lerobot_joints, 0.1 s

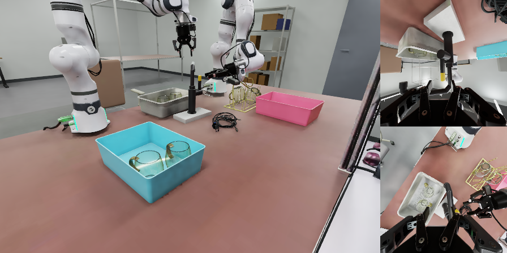R joints 40 1 42 -110 -5 117 -41, 89 53 343, 8 8 -99, 79 60 12, 64. L joints 14 11 -46 -143 -78 107 -30, 234 95 238, -53 -82 -23, 84 -55 2, 54. Camera 990 -823 429, -64 65 -40, 71 70 1
{"right_j1.pos": 40.0, "right_j2.pos": 1.2, "right_j3.pos": 42.5, "right_j4.pos": -110.3, "right_j5.pos": -4.6, "right_j6.pos": 116.6, "right_j7.pos": -41.5, "right_grip.pos": 73, "left_j1.pos": 13.8, "left_j2.pos": 11.3, "left_j3.pos": -46.2, "left_j4.pos": -142.8, "left_j5.pos": -77.6, "left_j6.pos": 106.7, "left_j7.pos": -30.5, "left_grip.pos": 61}

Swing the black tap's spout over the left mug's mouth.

{"right_j1.pos": 40.7, "right_j2.pos": 7.3, "right_j3.pos": 42.5, "right_j4.pos": -105.7, "right_j5.pos": -9.6, "right_j6.pos": 116.6, "right_j7.pos": -43.1, "right_grip.pos": 73, "left_j1.pos": 13.8, "left_j2.pos": 11.3, "left_j3.pos": -46.2, "left_j4.pos": -142.8, "left_j5.pos": -77.6, "left_j6.pos": 106.7, "left_j7.pos": -30.4, "left_grip.pos": 62}
